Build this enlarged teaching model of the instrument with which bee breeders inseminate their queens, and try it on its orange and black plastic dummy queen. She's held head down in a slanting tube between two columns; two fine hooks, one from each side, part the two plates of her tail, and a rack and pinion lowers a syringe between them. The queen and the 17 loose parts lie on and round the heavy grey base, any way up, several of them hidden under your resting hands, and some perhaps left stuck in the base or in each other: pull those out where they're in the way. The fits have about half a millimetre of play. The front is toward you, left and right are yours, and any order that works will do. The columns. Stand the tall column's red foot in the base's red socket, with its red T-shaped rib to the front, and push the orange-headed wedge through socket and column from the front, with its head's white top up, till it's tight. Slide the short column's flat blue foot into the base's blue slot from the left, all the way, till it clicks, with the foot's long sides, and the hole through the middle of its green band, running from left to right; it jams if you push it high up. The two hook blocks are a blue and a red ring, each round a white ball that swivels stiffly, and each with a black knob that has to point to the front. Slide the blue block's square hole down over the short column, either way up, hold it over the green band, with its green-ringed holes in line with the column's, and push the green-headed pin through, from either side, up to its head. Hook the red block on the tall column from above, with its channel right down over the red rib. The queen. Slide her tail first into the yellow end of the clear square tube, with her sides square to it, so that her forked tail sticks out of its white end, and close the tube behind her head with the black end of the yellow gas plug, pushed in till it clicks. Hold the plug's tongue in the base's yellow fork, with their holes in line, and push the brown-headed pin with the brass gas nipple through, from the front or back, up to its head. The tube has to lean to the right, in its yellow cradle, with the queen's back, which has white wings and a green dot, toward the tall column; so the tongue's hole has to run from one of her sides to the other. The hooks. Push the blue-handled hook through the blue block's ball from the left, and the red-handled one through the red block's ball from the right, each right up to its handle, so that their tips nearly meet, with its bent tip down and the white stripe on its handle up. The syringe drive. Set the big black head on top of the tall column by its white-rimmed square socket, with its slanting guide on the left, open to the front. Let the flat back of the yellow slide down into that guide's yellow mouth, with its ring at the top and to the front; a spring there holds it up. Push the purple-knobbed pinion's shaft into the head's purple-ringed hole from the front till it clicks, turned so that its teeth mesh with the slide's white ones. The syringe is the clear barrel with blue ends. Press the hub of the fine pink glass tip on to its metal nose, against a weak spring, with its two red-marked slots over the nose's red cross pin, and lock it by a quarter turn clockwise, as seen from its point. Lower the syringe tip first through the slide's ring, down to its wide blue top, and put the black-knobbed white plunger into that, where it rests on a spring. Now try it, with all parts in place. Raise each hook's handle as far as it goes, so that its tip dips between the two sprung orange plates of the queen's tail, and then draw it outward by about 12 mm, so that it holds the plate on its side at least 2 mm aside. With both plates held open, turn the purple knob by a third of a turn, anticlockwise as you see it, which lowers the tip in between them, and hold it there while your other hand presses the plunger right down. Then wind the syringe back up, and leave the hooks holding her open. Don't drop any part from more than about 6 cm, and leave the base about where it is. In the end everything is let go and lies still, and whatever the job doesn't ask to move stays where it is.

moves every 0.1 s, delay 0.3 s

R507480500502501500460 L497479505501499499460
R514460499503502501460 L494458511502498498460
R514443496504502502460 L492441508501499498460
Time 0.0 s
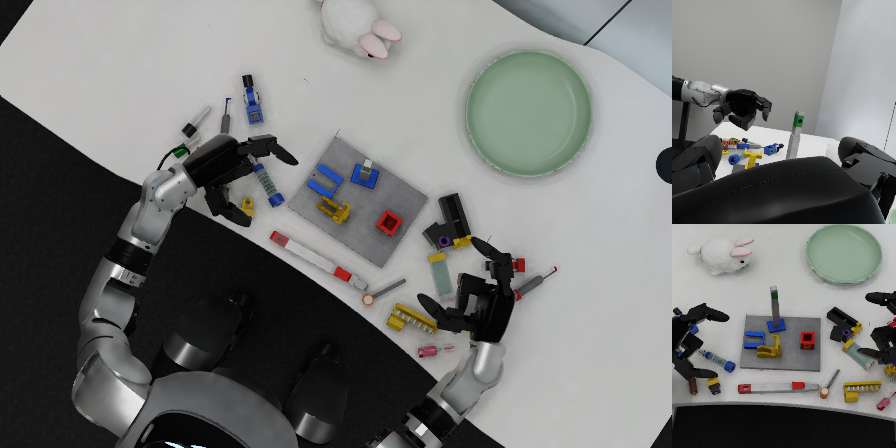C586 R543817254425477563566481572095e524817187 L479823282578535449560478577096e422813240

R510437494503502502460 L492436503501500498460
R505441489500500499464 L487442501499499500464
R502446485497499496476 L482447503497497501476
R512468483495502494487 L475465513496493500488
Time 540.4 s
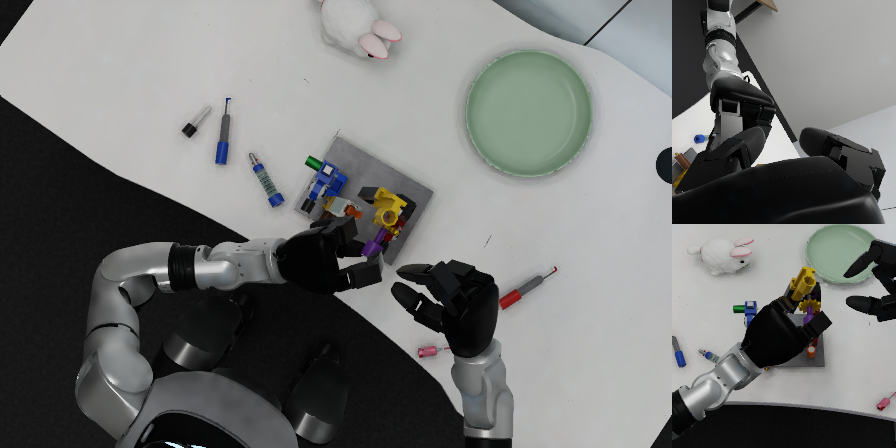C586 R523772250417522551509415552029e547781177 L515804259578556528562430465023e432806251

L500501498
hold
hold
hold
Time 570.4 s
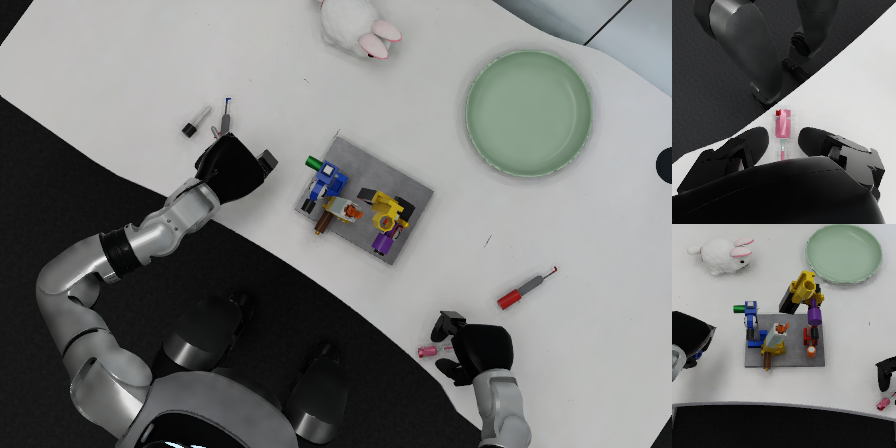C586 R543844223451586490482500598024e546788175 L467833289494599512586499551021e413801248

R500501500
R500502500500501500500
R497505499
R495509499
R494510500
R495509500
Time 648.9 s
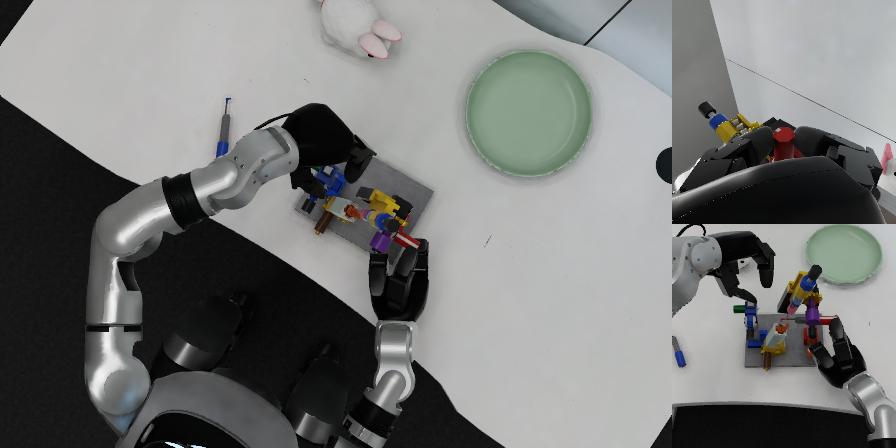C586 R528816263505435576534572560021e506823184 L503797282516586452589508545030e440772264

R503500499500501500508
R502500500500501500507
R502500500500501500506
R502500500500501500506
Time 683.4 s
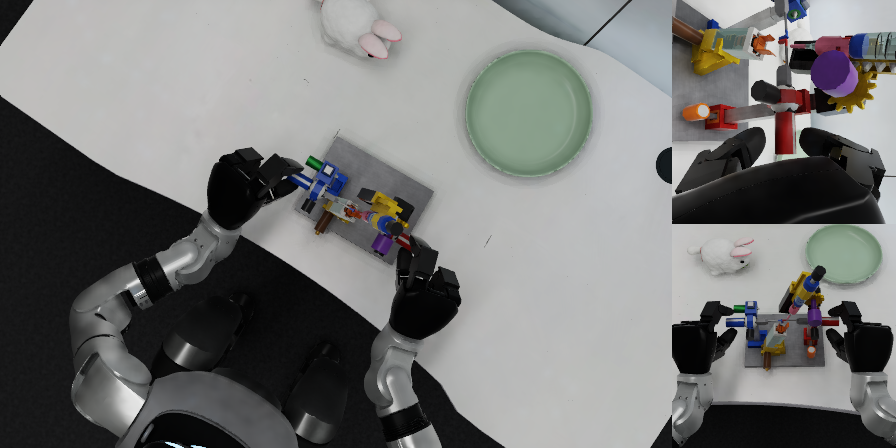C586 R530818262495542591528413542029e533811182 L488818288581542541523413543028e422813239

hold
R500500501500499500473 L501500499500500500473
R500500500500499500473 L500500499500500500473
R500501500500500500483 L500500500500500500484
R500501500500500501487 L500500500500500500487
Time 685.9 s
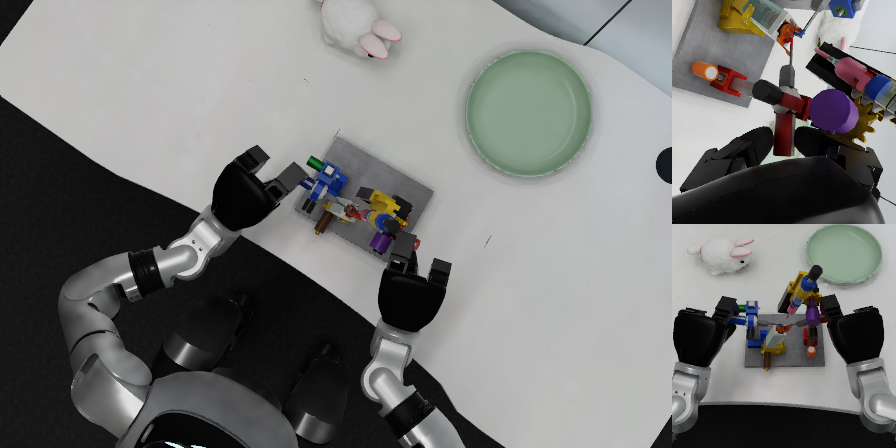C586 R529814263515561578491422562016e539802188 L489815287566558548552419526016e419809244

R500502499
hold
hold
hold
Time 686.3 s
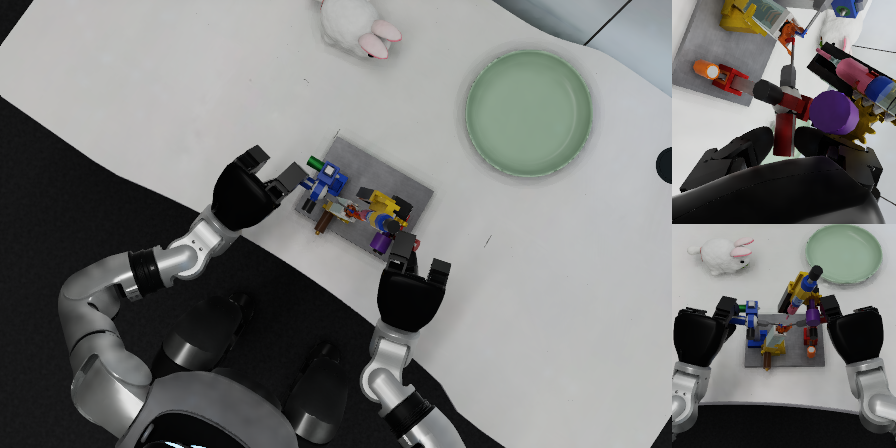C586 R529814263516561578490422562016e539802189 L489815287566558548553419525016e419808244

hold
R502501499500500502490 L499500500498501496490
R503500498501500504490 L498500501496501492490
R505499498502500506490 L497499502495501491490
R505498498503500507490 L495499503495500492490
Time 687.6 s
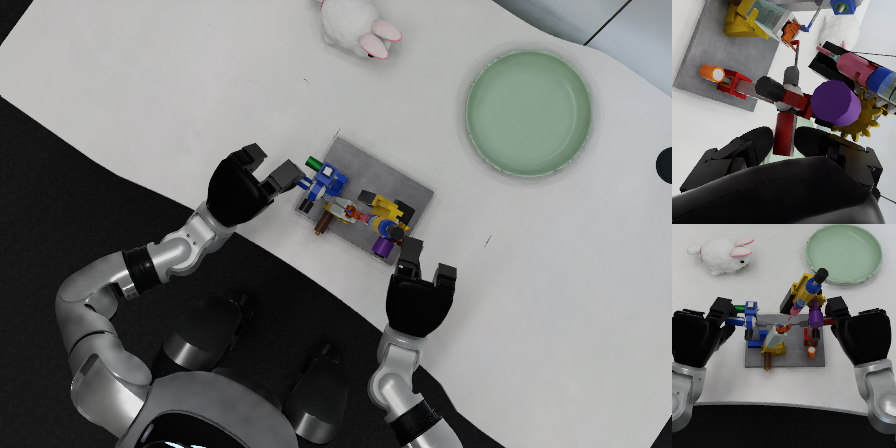C586 R530815261509561578495422562016e540802185 L488815287572556542548417528016e418808244

R506496499501502498490 L494496507502496499490
R506496500501502498490 L494496507502496499490
R506496500501502498490 L494497506502497499490
R506496499502502498490 L494497506501497499490
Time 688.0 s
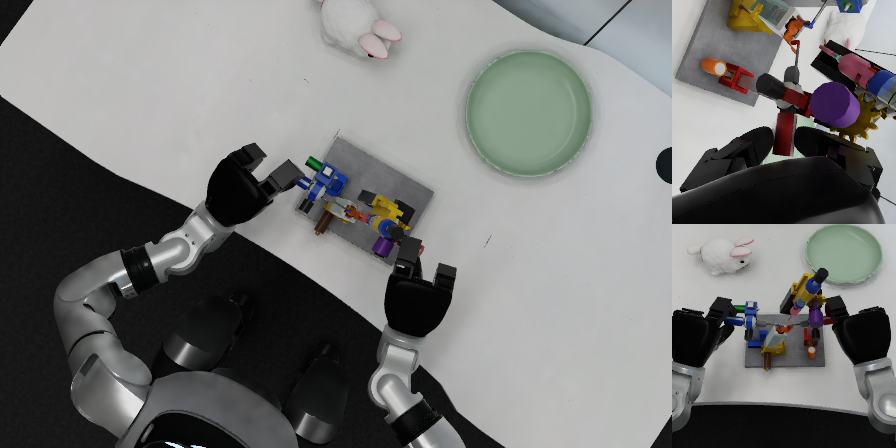C586 R530815261512563577491423564016e540801185 L488815287571556542549417527016e417808244

R506496499502502498490 L495497505501497499490
R506496500502502498490 L496498505
R505497500501502499490 L496498505
R505497500 L497498504
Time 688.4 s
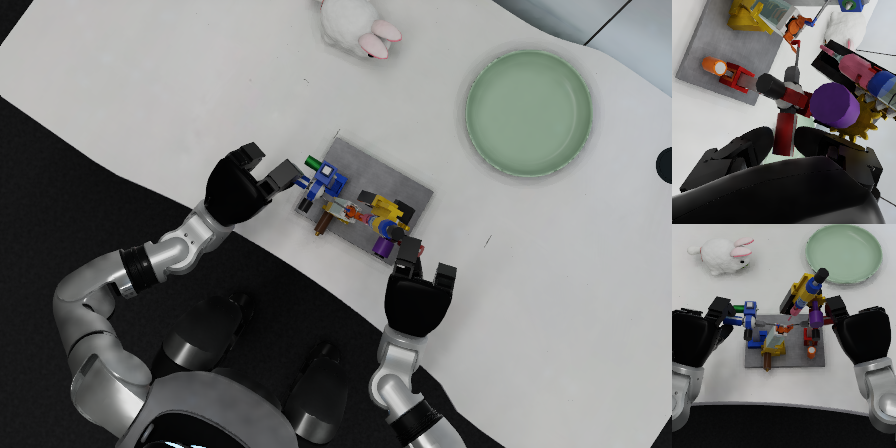C586 R530815261512563577491423564016e540801185 L487815287571556542549417527016e417808244

R505497500 L497499504
R505497500 L498499503
R505497500 L500501500
R505497500 L501501499
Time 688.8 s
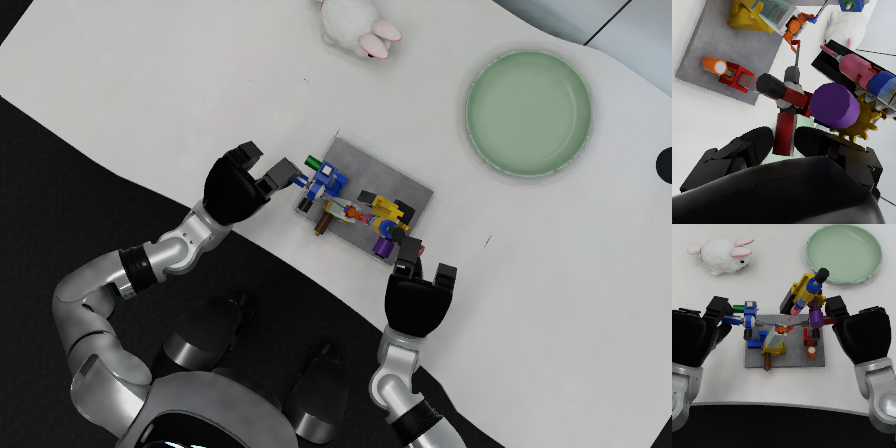C586 R530814261512563577491423564016e540801185 L486814289571555545548416527016e417808244

R505497500 L501501499
R505497500 L502501499
R504497500 L502501499
R503498500 L501501499
R502498500 L501501499
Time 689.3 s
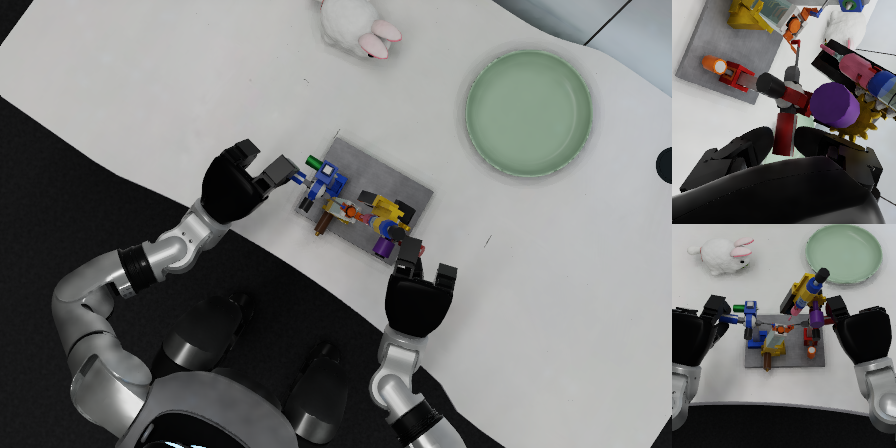C586 R531814261513563577491423564016e540801185 L486814289571554545547416527016e417808244

R502498500 L501501499
R502498500 L501501499
R501498500 L501501499
L501501499
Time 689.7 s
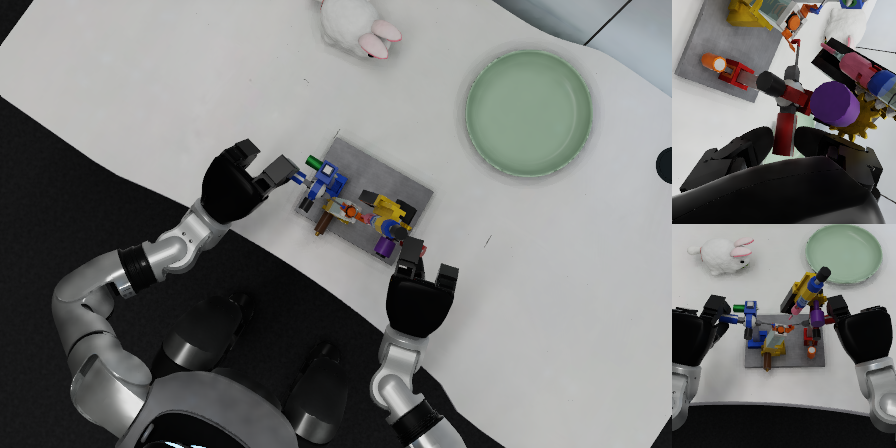C586 R531814261513562577491423564016e541801185 L486814289570555545547416527016e417808244

R496500501
R494501502
R495501502
R495501501
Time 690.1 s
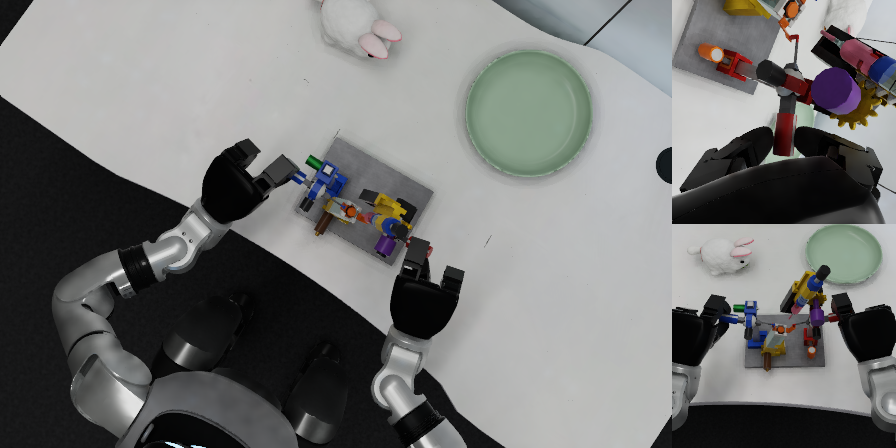C586 R533813261516562577492423563016e541800185 L486814289570555545547416527016e417808244

R495501501
R496501501
R497501500
hold
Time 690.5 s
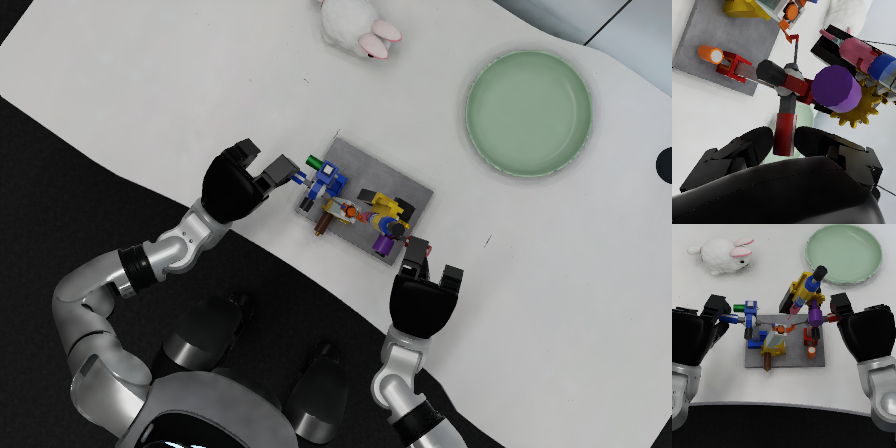C586 R533814261515562577492423563016e541800185 L486814289570555545547416527016e417808244

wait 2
R499501500503500504522 L501502499499501499522
R499502500506500508522 L501503499499501497522
R500501500505500507518 L501502499499501498516
R503500500502501504512 L501501499499501499512
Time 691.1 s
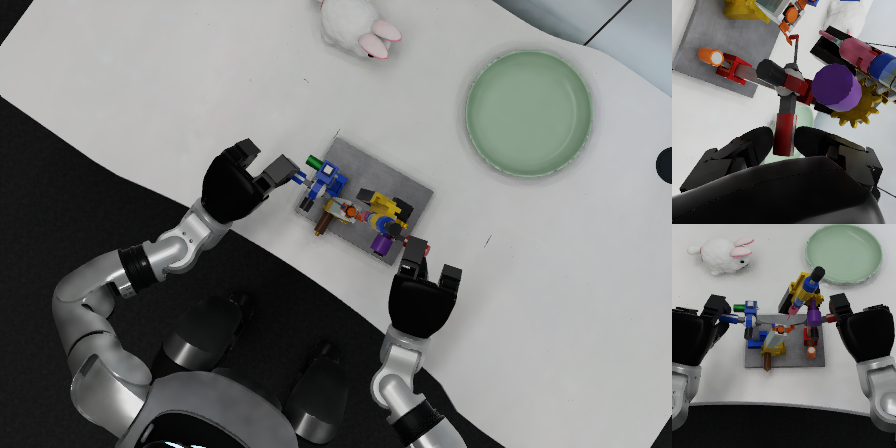C586 R532814261515561578492422563016e540801185 L486814289571554545547416527016e417808244

R503500500500501501509 L500501499500500500509
R503501500500501501508 L500501499500500500507
R503501500500501501507 L500501499500500500506
R502501500500501501506 L500501499500500500505
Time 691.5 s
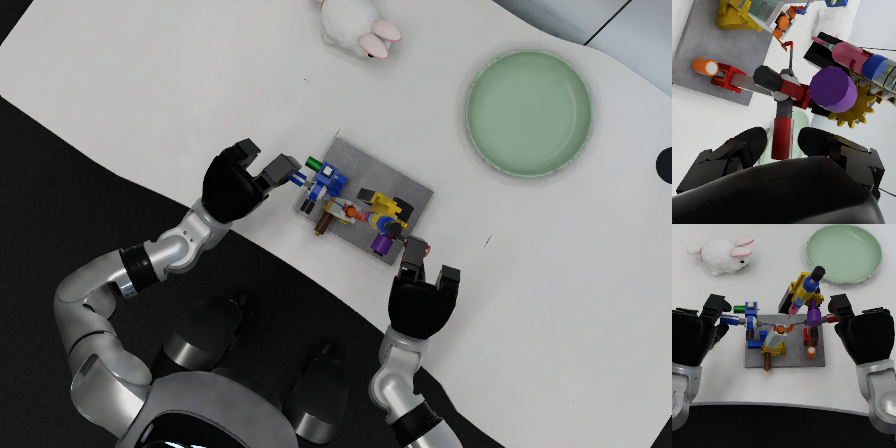C586 R531814261511558580496419559027e540802184 L486814289572553545545415528027e417808244

R502501499500500501506 L500501499499500500505
R501501499500500500505 L500501499500500500505
R500501500500500500505
R500500500500500500505
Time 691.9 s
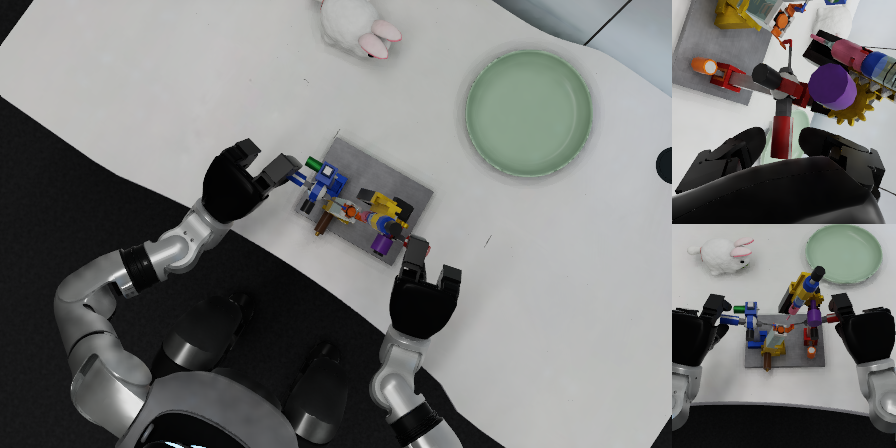C586 R532814261511558581497419559028e540802184 L486814289572553545545415528029e418808244

R500500500500500500505
R500500500500500500505
R501500500500500500505
R499495493500500500505 L494495496
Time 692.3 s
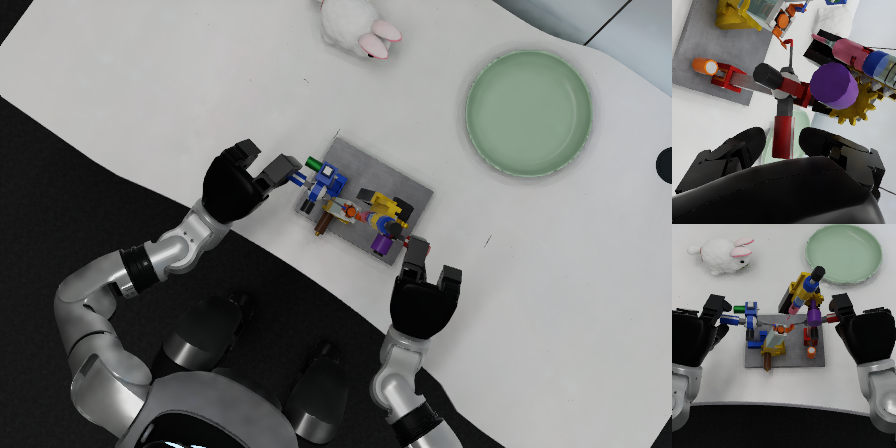C586 R532814261510558581497419559028e540802183 L486814289572553545545415528029e417808243

R498490486500500500505 L488491493
R498483481500500500505 L483485491
R499478480501500500505 L482481492
R497464480506497500505 L487466496497504502500
R493452480511494500505 L493452500495507505500
R481457489522490498505 L518449504492516513500
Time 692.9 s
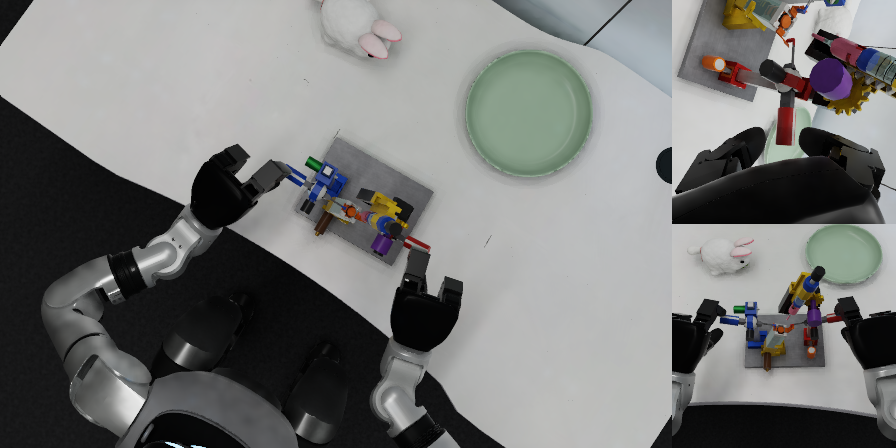C586 R532810255511559580497420560028e541799179 L481811286571554545546416527029e412805243

R471467498532486497505 L541454506490522520500
R468487498536488492505 L544455501492524527500
R471502493534492488505 L534461496493522532500
R475525503521495490505 L519456487498519535500
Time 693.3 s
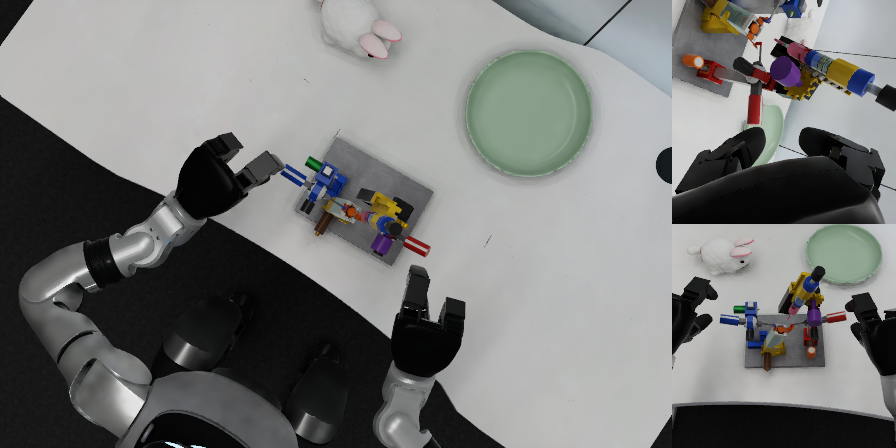C586 R527796251504539592491408539028e541798175 L487792288570564531561423522029e412794250

R480539515509497493505 L509450483503517535500
R488531514501498497505 L511478485505512530500
R494517506499499498505 L518506491505508523500
R497505500500499499505 L513517499502503514500
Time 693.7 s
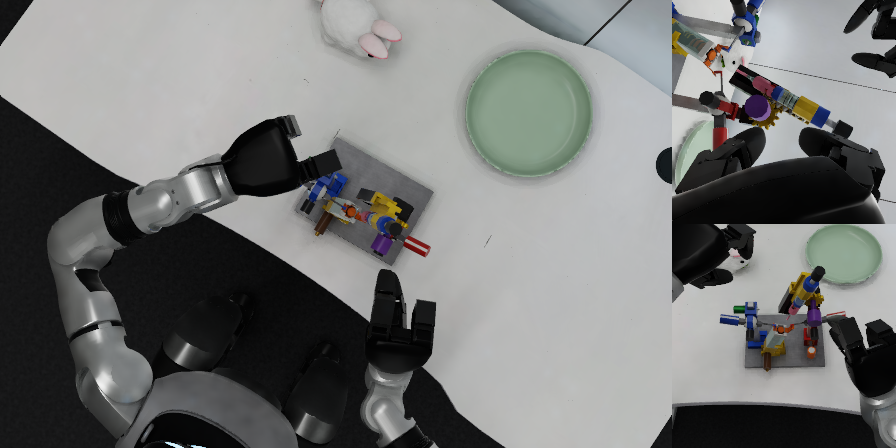C586 R519800253500508600481402508028e536807177 L497774283545588517589454501029e425780261

R497502500500499499505 L504506504502499506500
R496501500500499500505 L499498504
R496501500500499500505 L500495502
R497500500500499500505 L500494502
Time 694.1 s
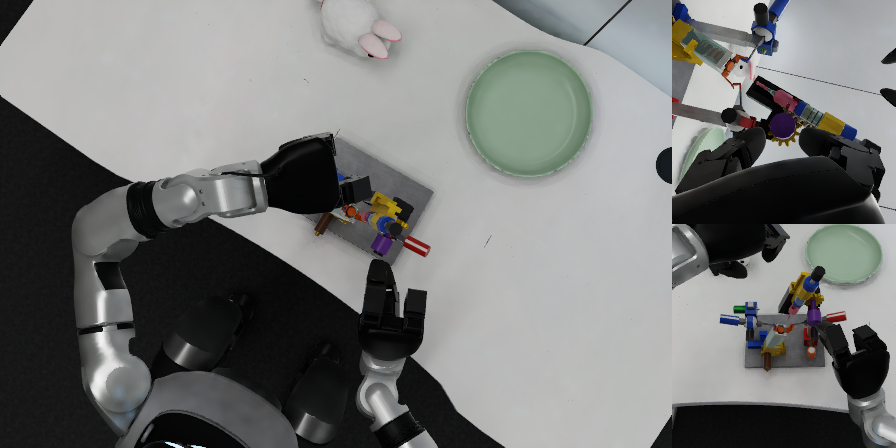C586 R519804255500509600479403508028e534810180 L502777280527595517596474492029e433773264

R499500500500499500505 L500494501
R499500500500499500505 L500495501
R500500500500500500505 L500497501
R500500500500500500505 L500497501
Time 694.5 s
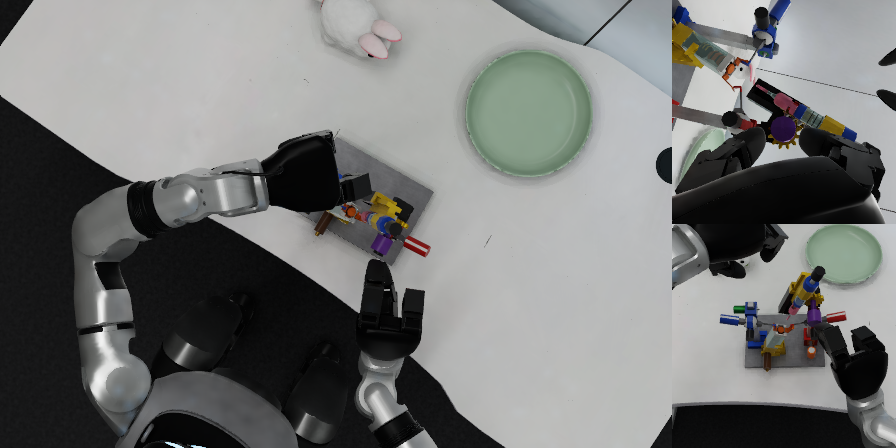C586 R518805255499509600479403508028e534810180 L502776280526595518596475492029e433773264

R500500500500500500505
R500500500500500500505
R500500500500500500505
R500500500500500500505
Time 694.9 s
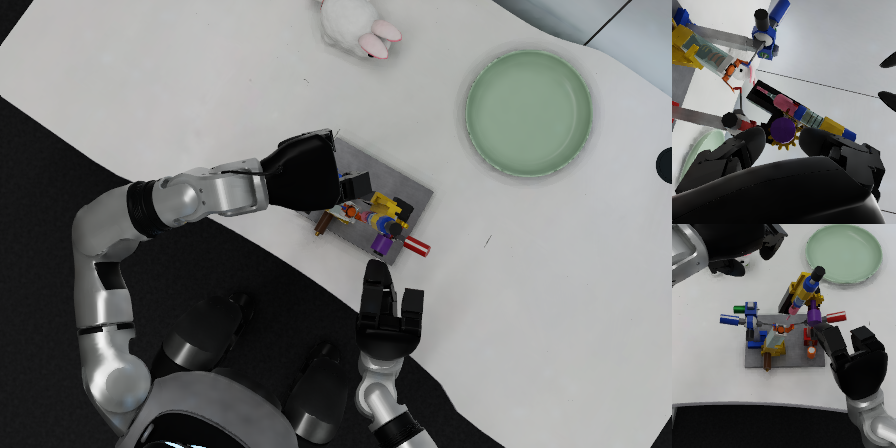C586 R517805255499509600479403508028e534810180 L502776281527595519596474493029e433772264

R501500502500500500509 L500500500500500500469
R501500504500499500509 L500500500500500500469
R501501507499499500508 L500500500500500500481
R501502510499500501507 L500500500500500500495
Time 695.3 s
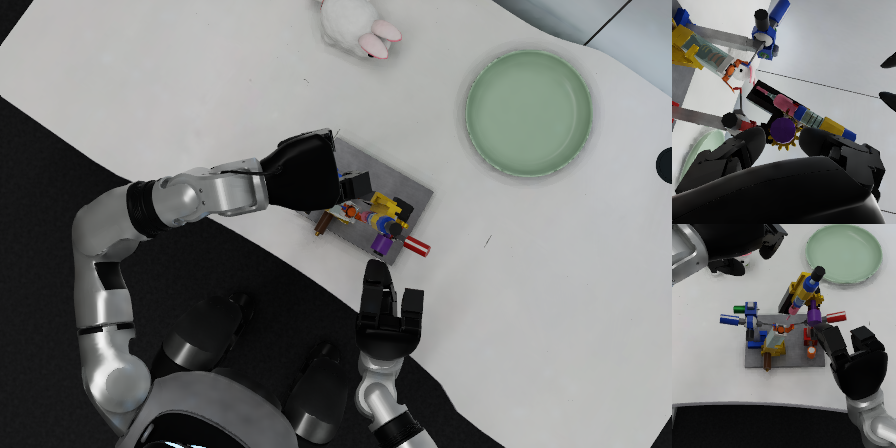C586 R517804255499508600479403508029e534810180 L502776281527594519596474493022e433772264

R501502508499501501506
R501503508499501501506
R502502508499500501505
R501502509499500501505
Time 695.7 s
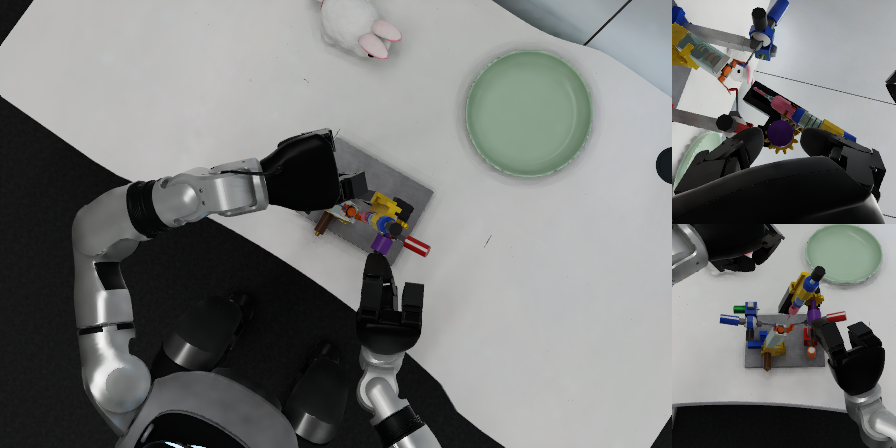C586 R517804257498508600478403508032e534810182 L502776281527594519596474493000e433772264

R501502508499500501505e494506504
R501502509500501501505e493506504
R502500508500501500505
R503501505500501499505
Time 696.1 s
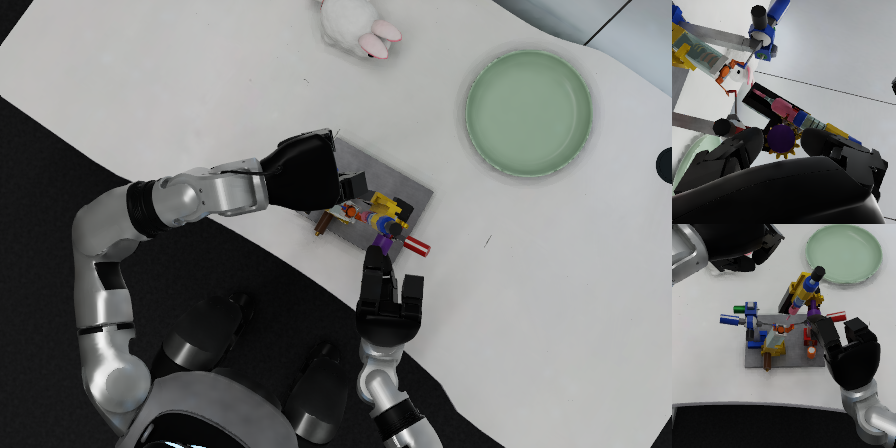C586 R517805260498509600479403509032e533810184 L502776281527594519596474493000e433772264

R502500502500500500505
R501499501500500500505
R500498501501500500505
R501499501501500500505
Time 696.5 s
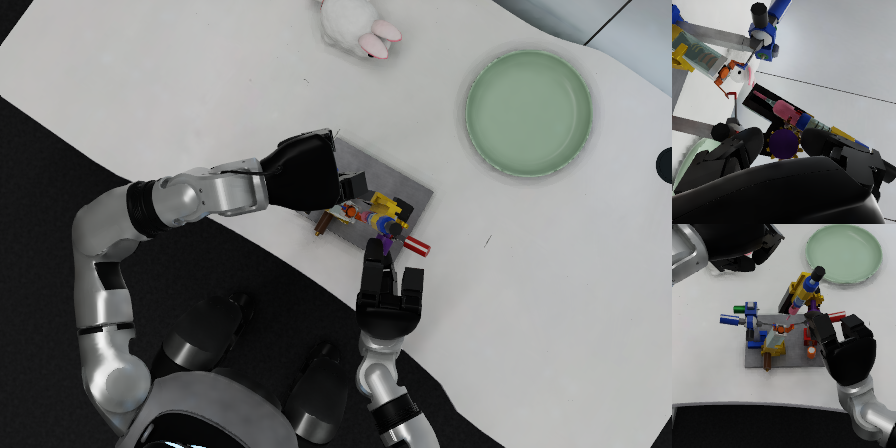C586 R518806262498510600479403509032e532811185 L502776281527594519596474493000e433772264

R501499501501500500505
R501499501500500500466
R500499500500500500466
R500500500500500500478
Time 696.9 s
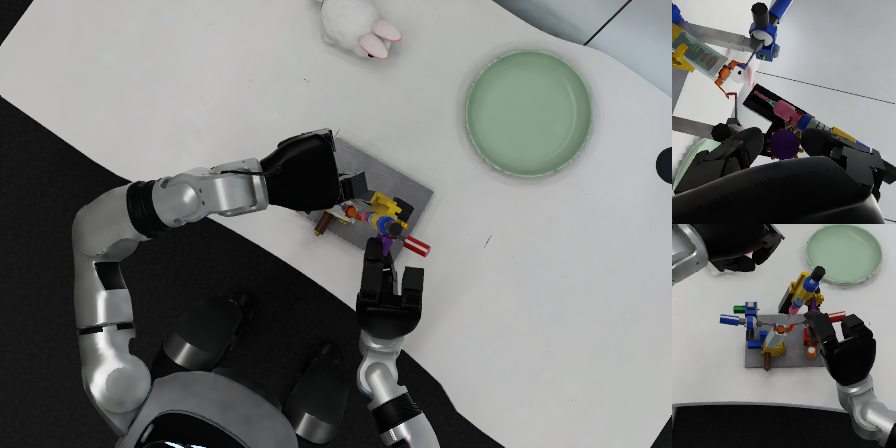C586 R518806262498509600479403508032e532811186 L502776281527594519596474493000e433772264

R500500500500500500480
R500500500500500500480
R500500500500500500480
hold
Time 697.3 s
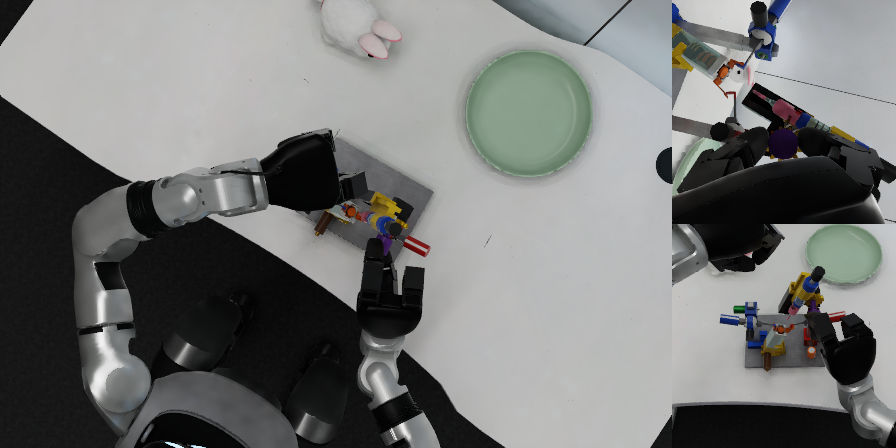C586 R518805262498509600479403508023e532811186 L502776281527594519596474493000e433772264

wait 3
R500500500496501494490
R500500500493501487490
R499500500490501481490
R499500499490501480490
R499500499490501481490
R499500499490501481490
R498500500490501481490
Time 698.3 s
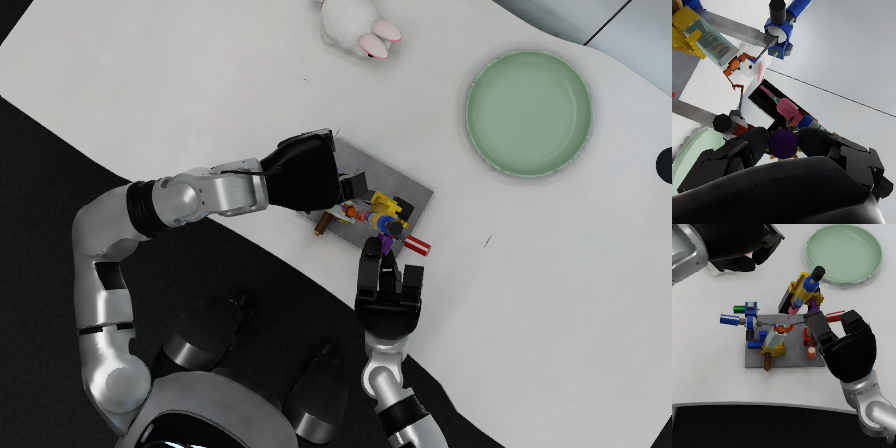C586 R518805262501520598461410519023e536807185 L502776281527594519596474493000e433772264

R499500500490501480490
R499500499490501480490
R500500499490501480490
R500500499490501481490
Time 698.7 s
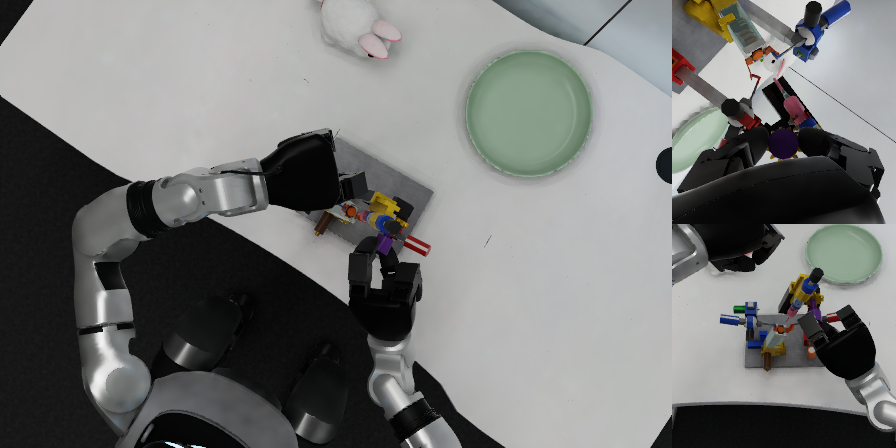C586 R518805262508531595442424530023e540802185 L502776281527594519596474493000e433772264

R499500500490501481490
R499500500490501481490
R499501500490501480490
R500501499490501480490
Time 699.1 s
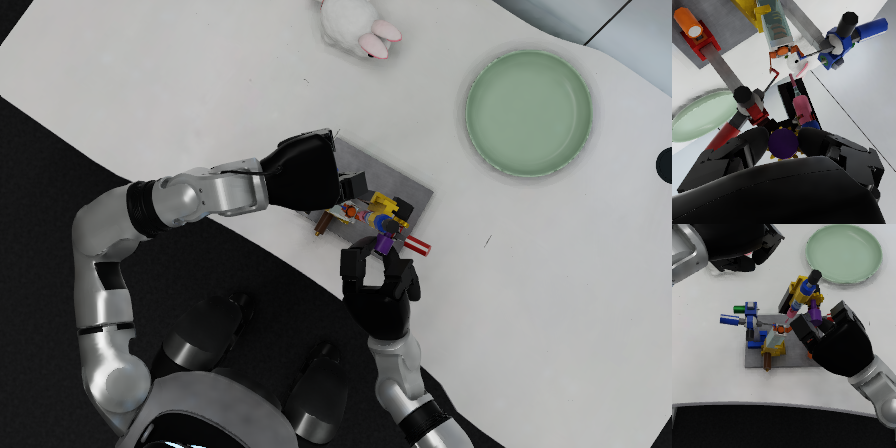C586 R518805262517540590427444539023e543796186 L502776281527594519596474493000e433772264

R500501499490501480490
R500500499490501480490
R501500500490501480490
R501501500490501481490
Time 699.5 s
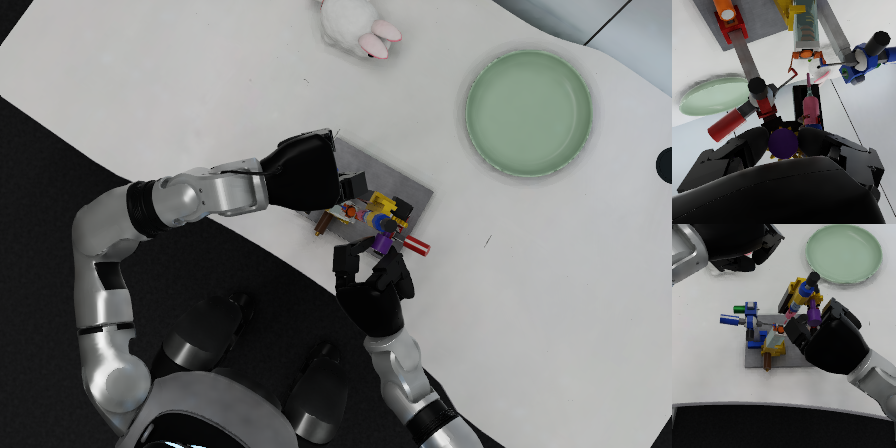C586 R518805262528546584416469545023e545790187 L502776281527594519596474493000e433772264

R501501500490501481490
R501500500490501480490
R501501500489501480490
R501501500489502480490
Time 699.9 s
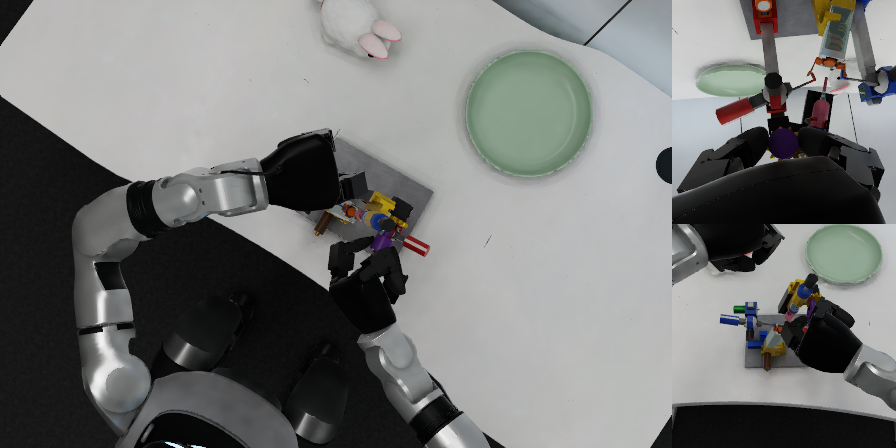C586 R518805262540548578412494548023e546784190 L502776281527594519596474493000e433772264

R501500500490502481490
R501500500490502481490
R502500500489501481490
R502500501489502481490
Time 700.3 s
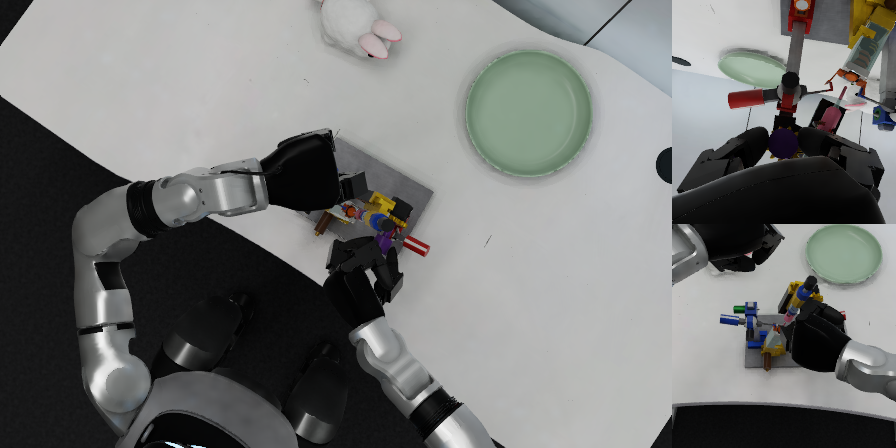C586 R518805261553546572415523548023e546779193 L502776281527594519596474493000e433772264

R502500501489502481490
R502500501490502481490
R503500501490502481490
R503500501489502482490
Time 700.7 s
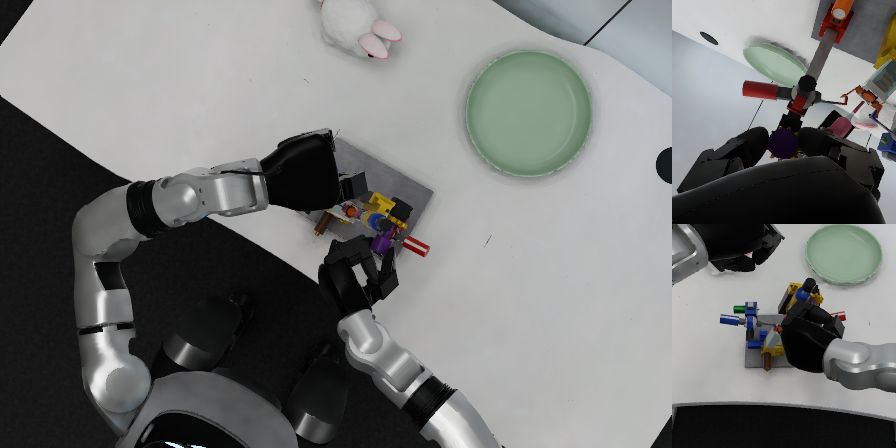C586 R518805261564540566424548544023e544774199 L502776281527594519596474493000e433772264

R503499501489503482490
R503500501493503488490
R503500501497502495490
R503500501
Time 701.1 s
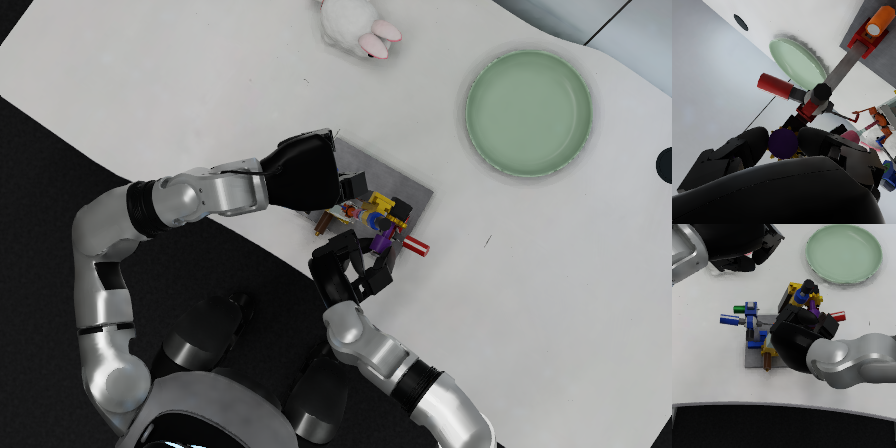C586 R518804261572532561438569537023e542771204 L502776281527594519596474493000e433772264

R502499501
R502499501
R502499501
R502499501
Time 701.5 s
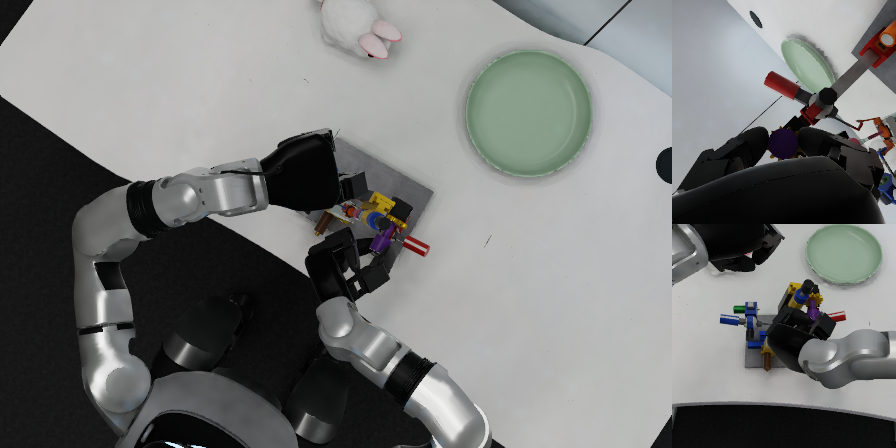C586 R518804261574530560442573536023e540769206 L502776281527594519596474493000e433772264

hold
hold
hold
hold
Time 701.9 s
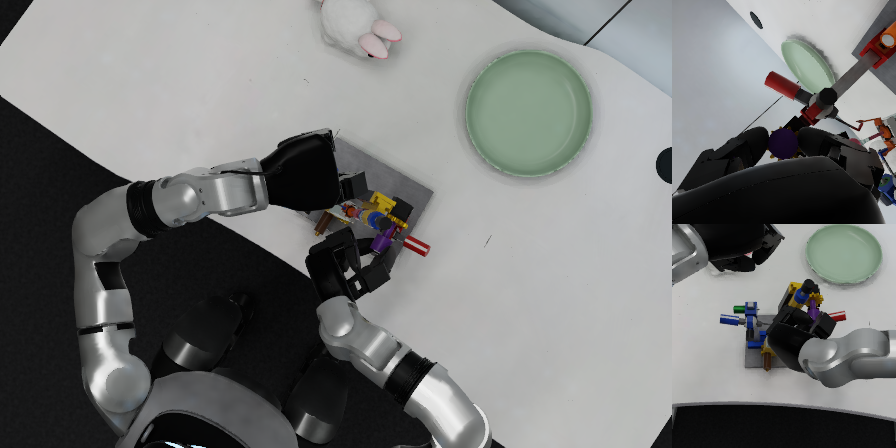C586 R519804261574531559442573535023e540769206 L502776281527594519596474493000e433772264

L509501495
L517502490
L523503487
L523503487
L524503487500499501500
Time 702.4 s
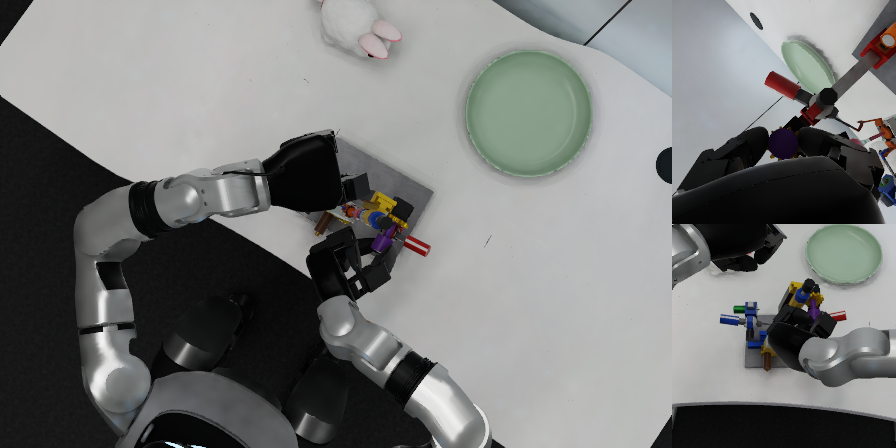C586 R519804261574531559442573535023e540769206 L505776279528595517596473493000e435772264

L523503487
L523506489
L522508491
L522509490500497501500
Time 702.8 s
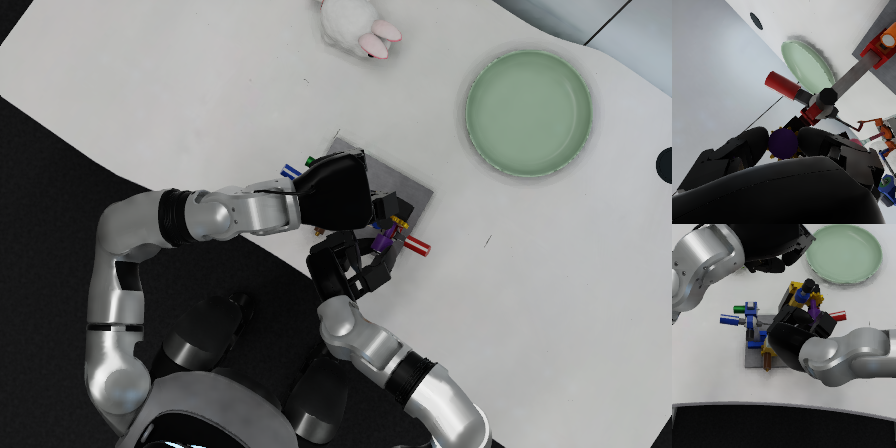C586 R519804261574531559442573535023e540769206 L513776273527595517596474492000e443773264

L522508490
L512509496
L503512502
L498513504
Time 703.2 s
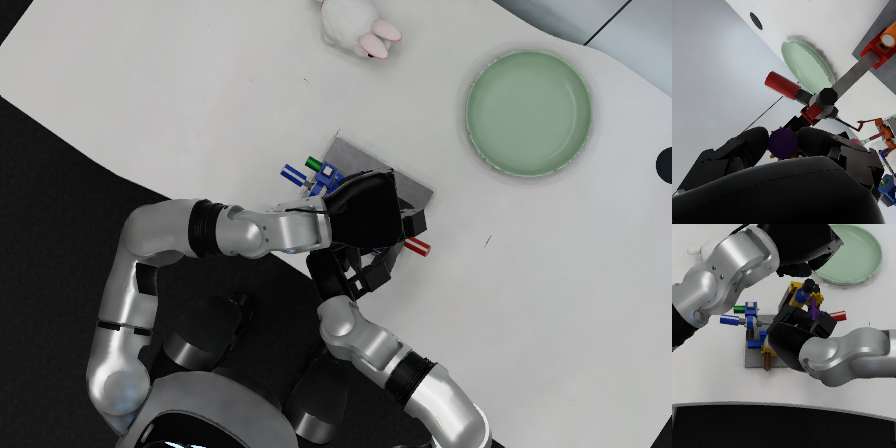C586 R519804261574531559442573535023e540769206 L522779268526595516596474494000e449773263

L497514503
L497512502
L497511502
L498510502
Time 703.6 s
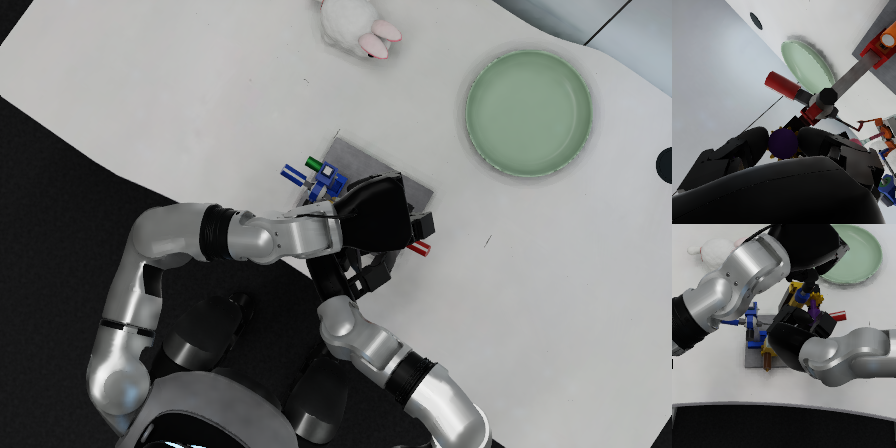C586 R519804261574531559442573535023e540769206 L522783269526595516597475495000e450775262

L498510502
L498510502
L497510502
L498507501
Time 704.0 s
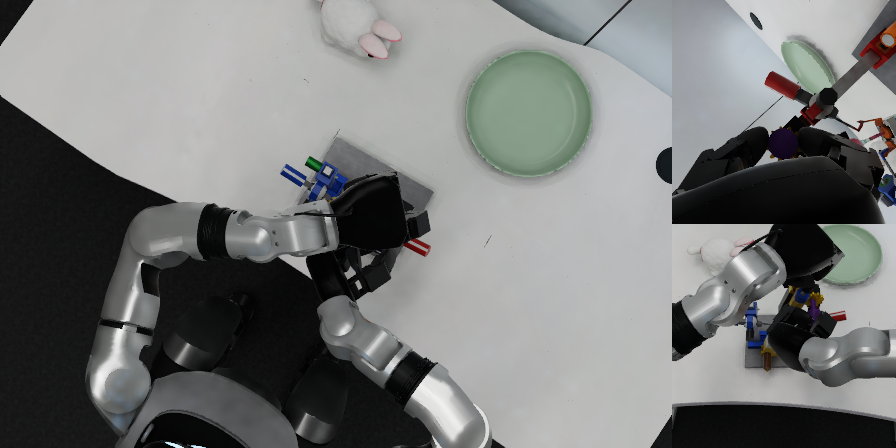C586 R519804261574531559442573535023e540769206 L521786270526595516597474495000e449777263

L498508501
L498509501
L498508500
L498508500
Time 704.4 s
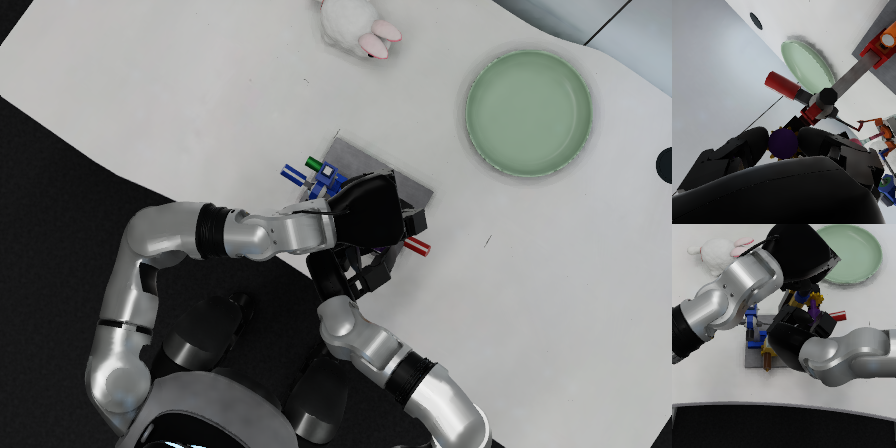C586 R519804261574531559442573535023e540769206 L521789270526595517596474495000e448779263

L497508501
L497507501
L497507501
L498508501
